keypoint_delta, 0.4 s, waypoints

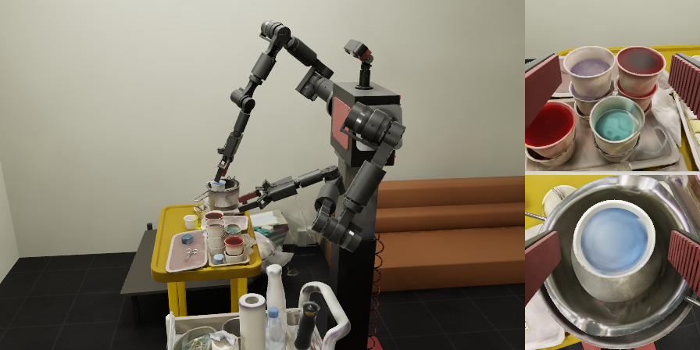R -190 735 1974, -37 93 3, 20 5 98, 79. L -85 706 1614, -93 35 -6, -6 0 100, 80. Camera 883, 0 34 94, 100 0 0

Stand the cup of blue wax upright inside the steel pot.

R516454515499499492501501504 L500500500500499495499500504
